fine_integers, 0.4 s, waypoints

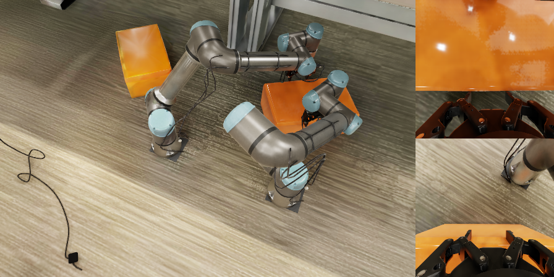R 319 -332 155, 0 0 -100, -52 85 0, 88. L 563 -181 156, 0 0 -100, -53 85 0, 88. Camera -605 -205 1298, 48 22 -85, 42 -91 0
31923,-33194,15456,8546,-30173,48,8760,56280,-18148,15620,-8599,30205,-42,8752

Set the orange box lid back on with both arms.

33092,-33330,15360,9150,-30129,-11,8760,56850,-17355,15371,-9158,30031,-50,8750
